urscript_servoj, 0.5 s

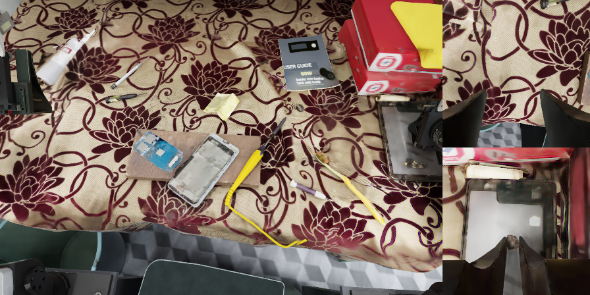R joints -16 92 31 27 -9 -13, 372 -406 35, 83 -7 -56, -2 -99 11, 14. L joints 13 77 64 -44 7 10, 313 380 161, 56 1 -83, 1 -100 0, 61. Camera 54 -1 558, 43 5 -90, 5 -100 -3
servoj([-0.2707, 1.6059, 0.5331, 0.4744, -0.1487, -0.2271]) # right
rq_move(215) # right
servoj([0.2291, 1.3472, 1.1183, -0.7614, 0.1229, 0.1775]) # left
rq_move(77) # left

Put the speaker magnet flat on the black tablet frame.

servoj([-0.2708, 1.5914, 0.5340, 0.4671, -0.1344, -0.2251]) # right
rq_move(227) # right
rq_move(80) # left
